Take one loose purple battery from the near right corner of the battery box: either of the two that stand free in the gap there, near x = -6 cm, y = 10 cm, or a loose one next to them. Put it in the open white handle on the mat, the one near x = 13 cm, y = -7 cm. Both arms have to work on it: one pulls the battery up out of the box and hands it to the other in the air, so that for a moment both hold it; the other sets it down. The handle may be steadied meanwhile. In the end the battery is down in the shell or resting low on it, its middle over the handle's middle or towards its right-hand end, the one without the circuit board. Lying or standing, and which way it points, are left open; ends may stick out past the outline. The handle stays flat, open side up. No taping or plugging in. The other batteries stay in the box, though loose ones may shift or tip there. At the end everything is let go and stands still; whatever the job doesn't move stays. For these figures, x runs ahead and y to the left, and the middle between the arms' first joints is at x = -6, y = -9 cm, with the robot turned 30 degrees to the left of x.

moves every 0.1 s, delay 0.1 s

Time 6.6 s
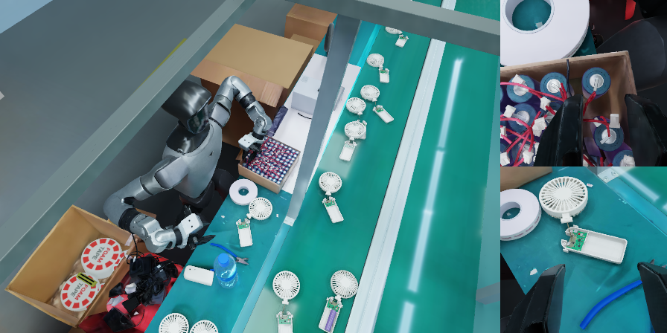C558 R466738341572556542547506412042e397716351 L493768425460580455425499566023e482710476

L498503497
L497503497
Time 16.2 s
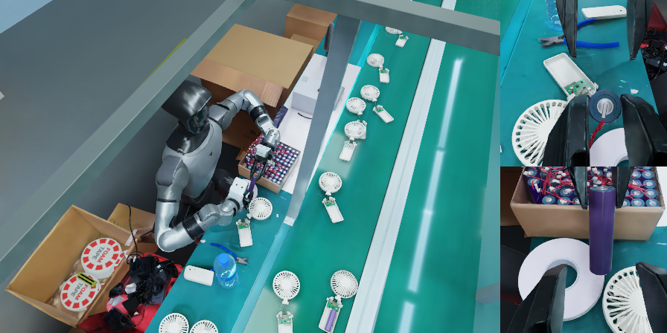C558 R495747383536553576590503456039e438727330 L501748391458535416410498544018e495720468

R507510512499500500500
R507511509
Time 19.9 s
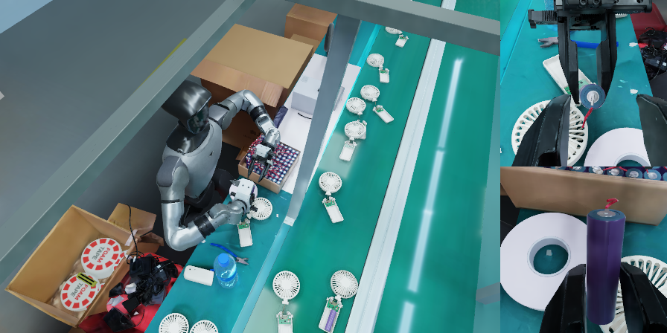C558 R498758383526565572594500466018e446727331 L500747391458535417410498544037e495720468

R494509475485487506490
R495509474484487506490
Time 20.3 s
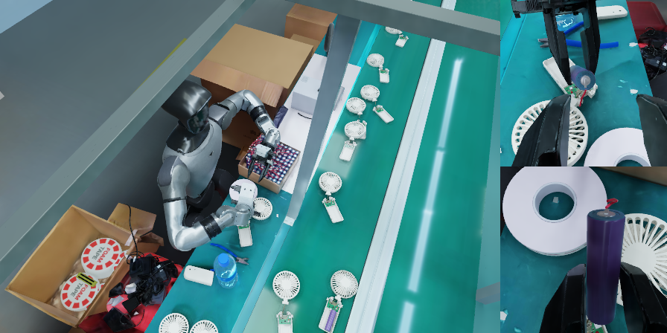C558 R497760376510578562598502482018e451721328 L500747391458535417410498544037e495720468

R495511472484487506490
R495512470484487506490
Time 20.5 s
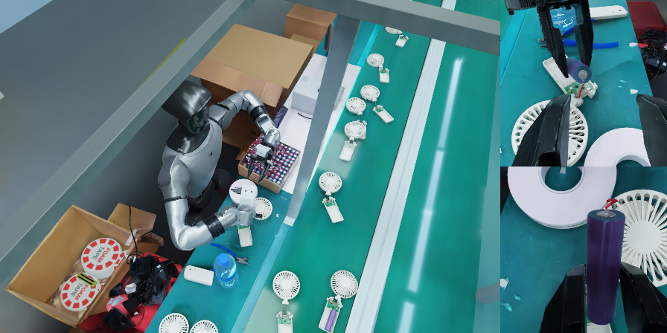C558 R496761372503584555599504490018e453719328 L500747391458535417410498544037e495720468

R496513469483487505490
R496515468484488505490
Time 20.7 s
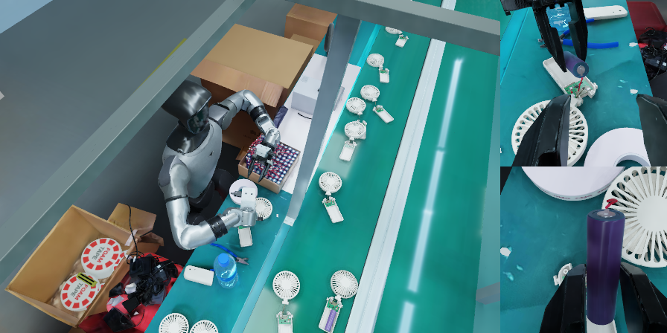C558 R495763367496588547600506497018e455717327 L500747391458535417410498544037e495720468

R497516471486490504490
R498515475489492503490
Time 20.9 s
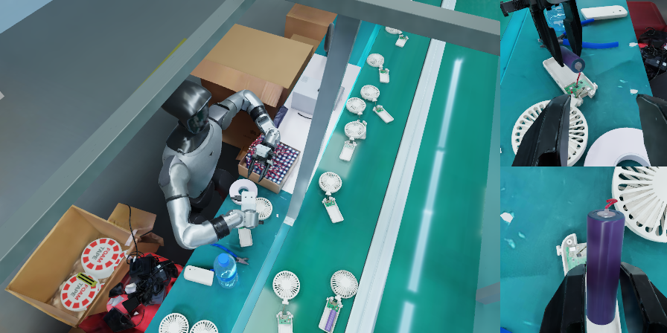C558 R494766363490592539599509504018e456716327 L500747391458535417410498544037e495720468

R499509483493494502490
R500507485494496501490
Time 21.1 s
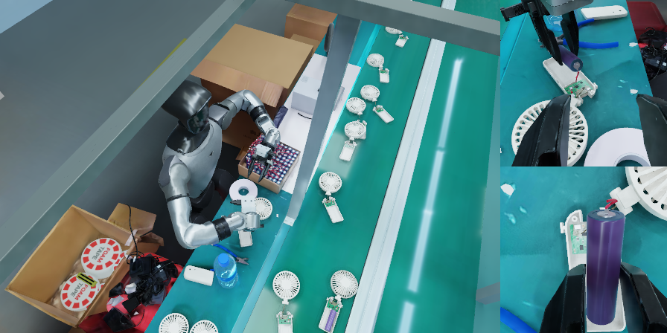C558 R494768359486593533599512508018e457716328 L500747391458535417410498544037e495720468

R501506487495497501490
R501506488495497501490
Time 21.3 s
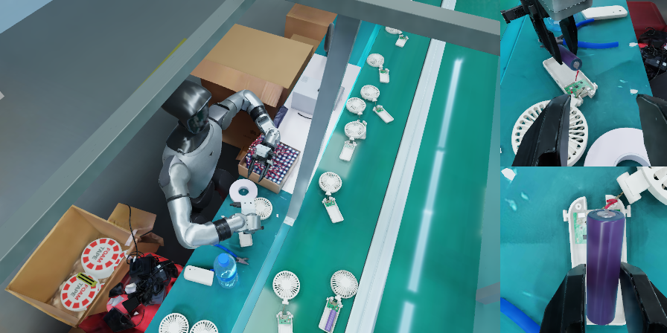C558 R493770358484594530599513510018e457716328 L500747391458535417410498544037e495720468

R502505490496497500490
R502504490496498500490
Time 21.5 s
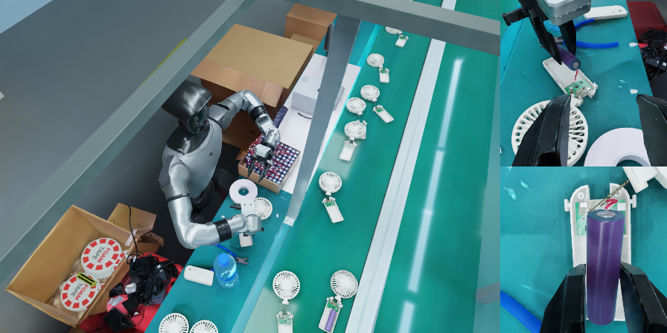C558 R493771356483595528598514511018e458716328 L500747391458535417410498544037e495720468

R502503490497498500490e504493499
R502503491497498500490e504492499
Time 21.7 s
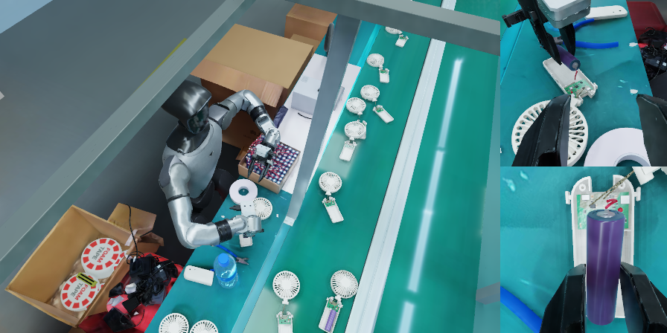C558 R493772355482595526598515513018e458716328 L500747391458535417410498544037e495720468

R501504491497499500490
R500503493
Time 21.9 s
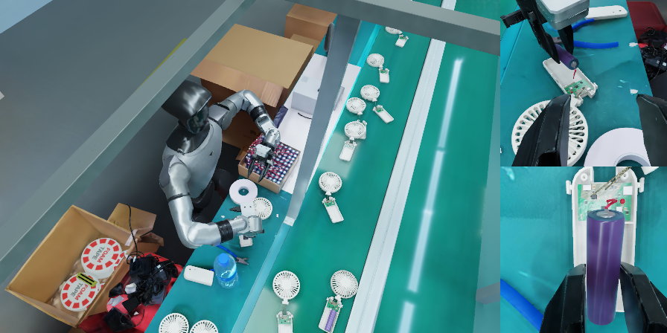C558 R493773354481595524598516515018e459715328 L500747391458535417410498544037e495720468

R502500495
R503499496
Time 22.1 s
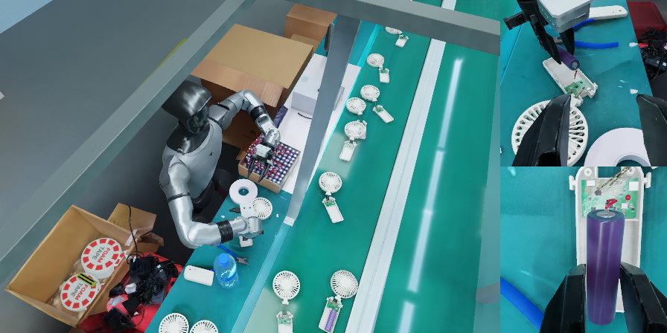C558 R492774353481595523598516515018e459715328 L500747391458535417410498544037e495720468

R503499496
R503498496
R503498496
R502498497
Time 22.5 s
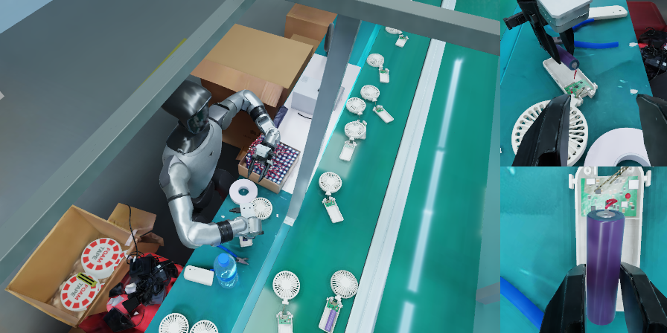C558 R492774353481595523598516514018e459714328 L500747391458535417410498544037e495720468

R502499498
hold
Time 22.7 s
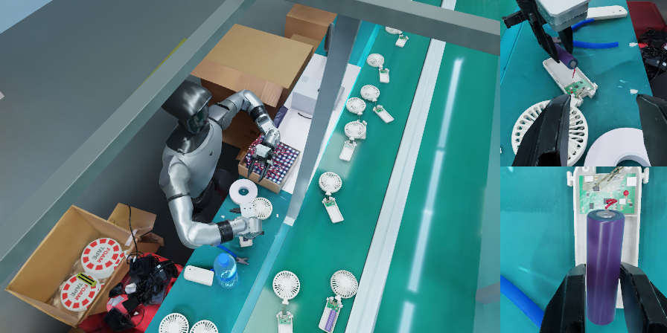C558 R493773353481596523598516514018e459714328 L500747391458535417410498544037e495720468

hold
hold
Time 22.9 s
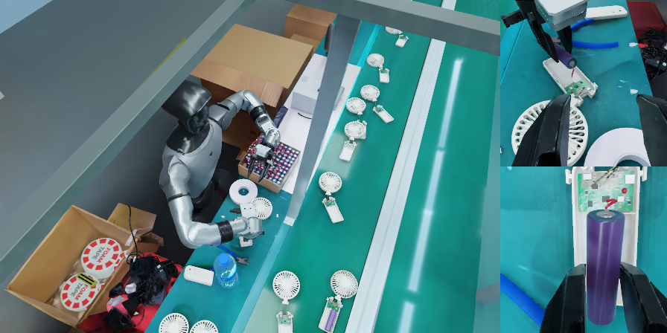C558 R493773352482596522598516514018e459714328 L500747391458535417410498544037e495720468

hold
R500504500499499500490
R500507499498499500490
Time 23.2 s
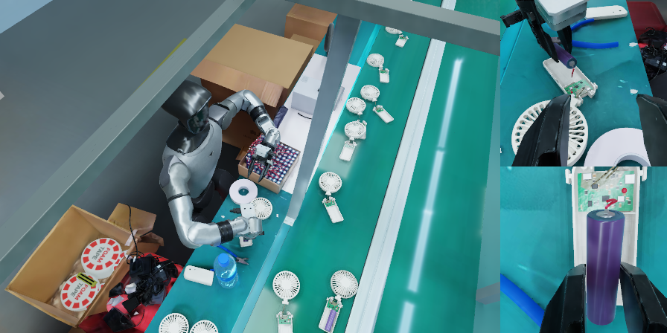C558 R493773352482596522598516514018e459714328 L500747391458535417410498544037e495720468

R501512499497499500490
R500513499
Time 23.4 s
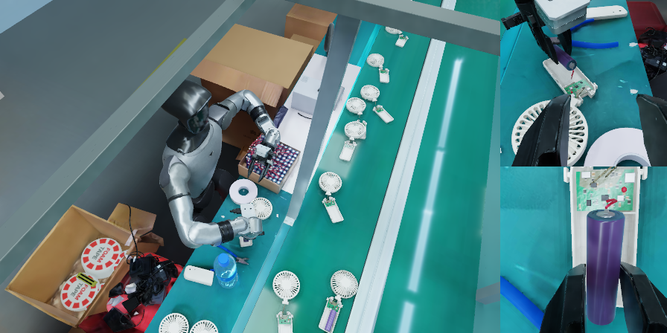C558 R493774352482596521598516514018e460715328 L500747391458535417410498544037e495720468

R499512500498500500490
R498510498497500500490
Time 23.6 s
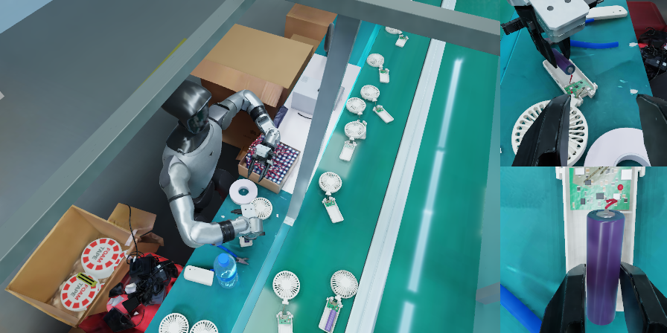C558 R494776352482596520598515514018e460716329 L500747391458535417410498544037e495720468

R498509499496500500490
R498508498497500500490
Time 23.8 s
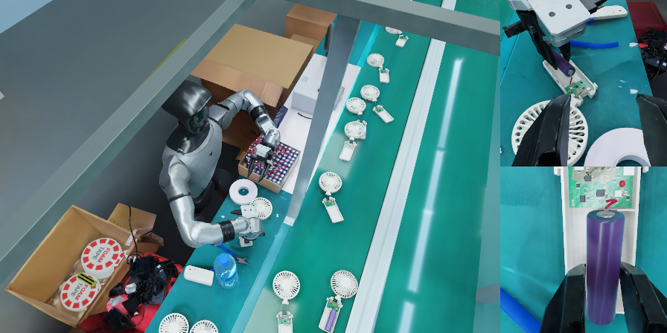C558 R494778352483597518598515514018e460716329 L500747391458535417410498544037e495720468

R498507498494499500490
R497507498492499500490
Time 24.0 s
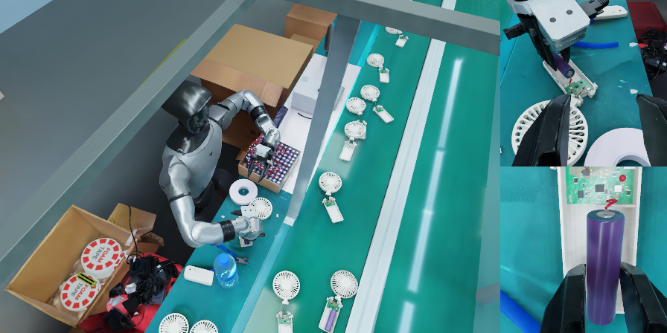C558 R494779351483597515598515514018e461716330 L500747391458535417410498544037e495720468

R497507499489498499490
R499505499488498498490
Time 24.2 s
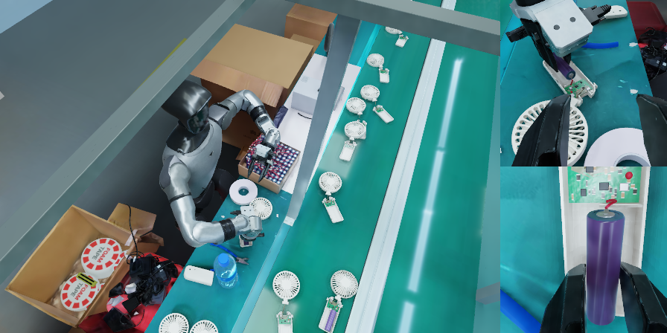C558 R493780351483598510598516514018e461717330 L500747391458535417410498544037e495720468

R500504500489498498490
R499503499490499499490
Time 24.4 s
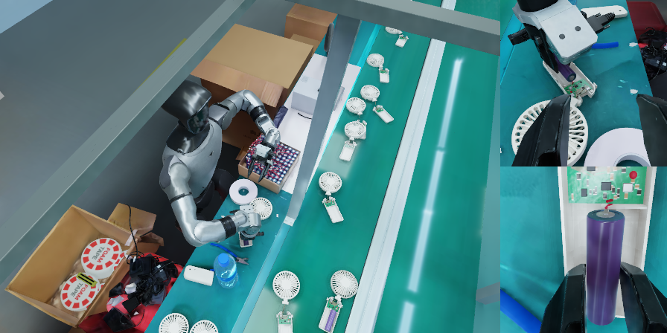C558 R493781351484599503598516514018e462717331 L500747391458535417410498544037e495720468

R499502499494499499490
R499501500497499499490
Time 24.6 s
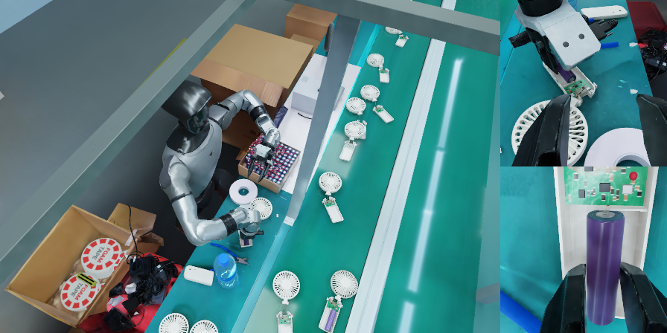C558 R493781351485599498598515514018e463718331 L500747391458535417410498544037e495720468

hold
hold
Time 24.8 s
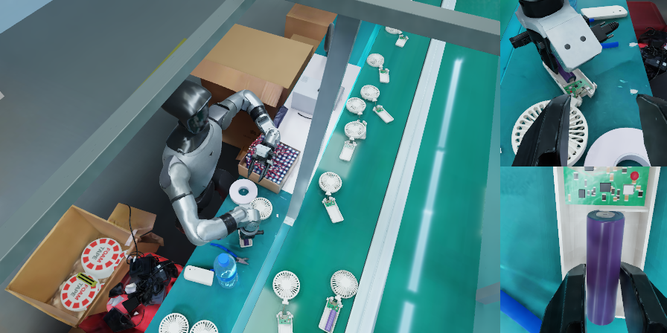C558 R493781351485599497598515514018e463718331 L500747391458535417410498544037e495720468

hold
R499501500500500500514
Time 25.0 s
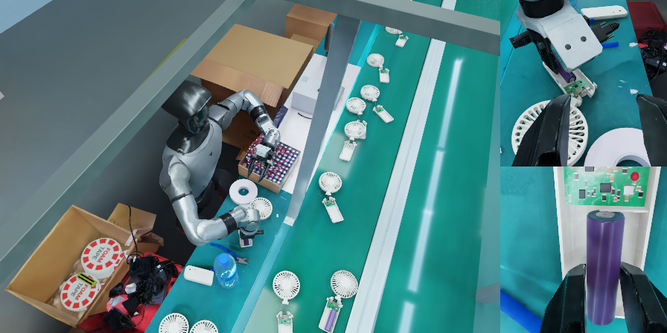C558 R493781351485599497598515514018e463718331 L500747391458535417410498544037e495720468

R499501500500500500509
R499500500500500501507
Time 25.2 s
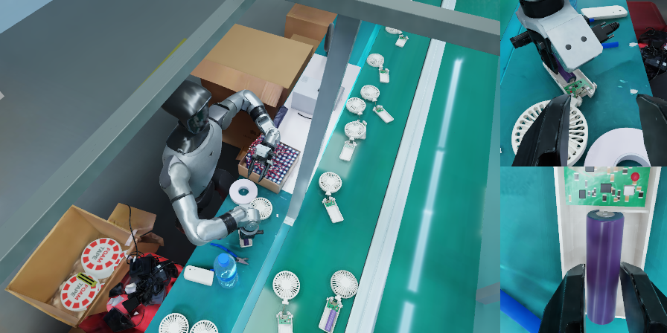C558 R493781351485599496598515514022e463718331 L500747391458535417410498544037e495720468

R500500500
hold
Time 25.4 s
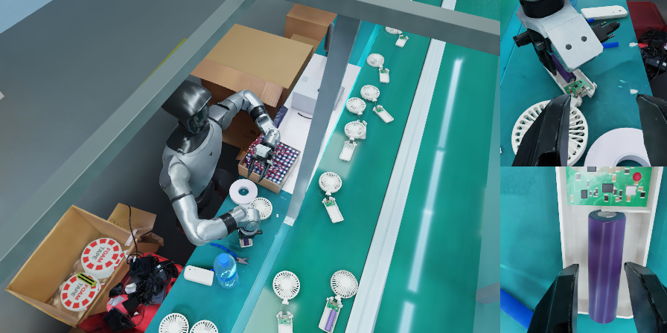C558 R493781351485599496598515514026e463718331 L500747391458535417410498544037e495720468

hold
R501496500
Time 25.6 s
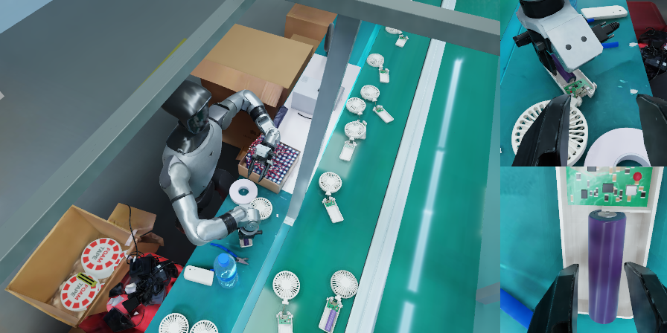C558 R493781351485599496598516514026e463718331 L500747391458535417410498544037e495720468

R501491500
R501480501500503500500
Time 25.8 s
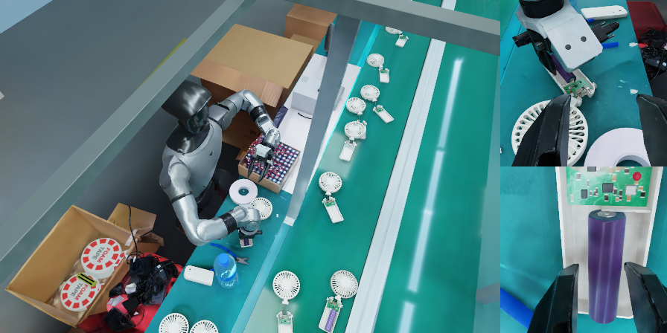C558 R493781351485599496598516514026e463717331 L500747391458535417410498544037e495720468

R500470503501506500500
R498463505501511500500
